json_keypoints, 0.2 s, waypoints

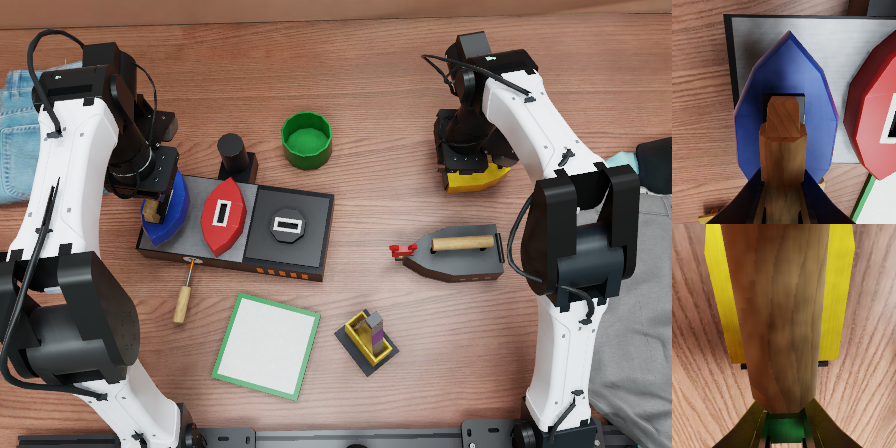R 432 -158 56, -2 13 -99, -100 -3 2, 16. L 356 285 140, -3 0 -100, -17 -99 0, 17. Camera 25 31 893, 34 -1 -94, -3 -100 0
{"right": {"points": [434.6, -174.0, 175.4, 450.4, -157.7, 56.1, 414.0, -158.9, 56.7]}, "left": {"points": [359.9, 284.7, 260.3, 353.4, 267.1, 140.4, 359.4, 303.2, 140.4]}}

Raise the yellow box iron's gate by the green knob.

{"right": {"points": [435.1, -174.3, 179.3, 442.2, -157.9, 60.2, 422.2, -158.7, 60.6]}, "left": {"points": [363.1, 280.4, 250.4, 359.8, 270.1, 130.4, 362.7, 289.9, 130.3]}}
